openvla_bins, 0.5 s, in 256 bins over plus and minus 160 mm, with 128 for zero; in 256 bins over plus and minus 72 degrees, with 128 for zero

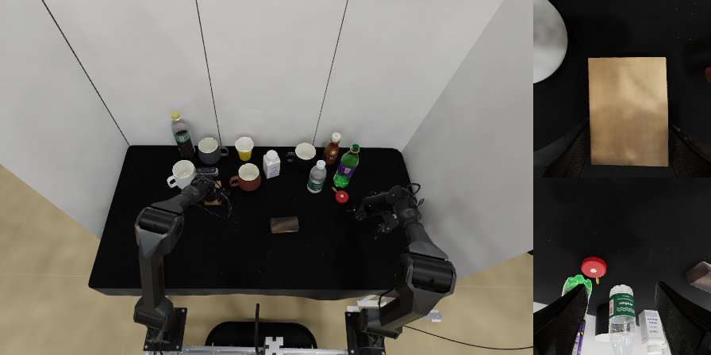R 314 107 1031, -28 21 94, -79 50 -35, 64. L -211 75 1168, -3 22 97, 100 -3 4, 64. Camera 1064, 2 -52 -85

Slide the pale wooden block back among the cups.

128 128 128 128 128 128 163 128 128 128 128 128 128 145
